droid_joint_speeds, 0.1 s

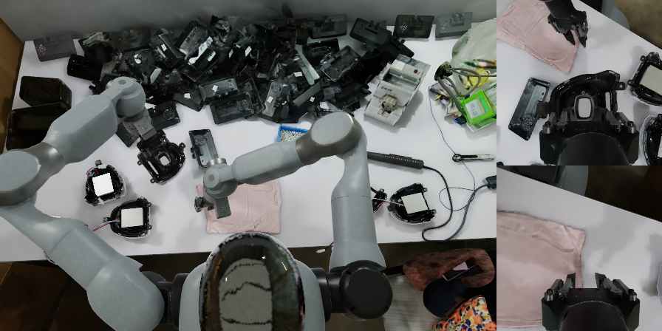R joints -160 -88 89 97 -12 5 -42, 293 153 20, -7 30 -95, -20 93 31, 35. L joints -41 -39 100 -86 -20 -27 72, 445 270 145, -22 -15 -96, -58 82 0, 45. Camera 0 0 1283, 34 -1 -94, -4 -100 -1

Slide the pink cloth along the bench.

[-0.01, 0.00, -0.02, 0.00, -0.04, 0.03, 0.03, 0.85, 0.00, 0.00, 0.00, 0.00, 0.00, 0.00, 0.00, 1.00]
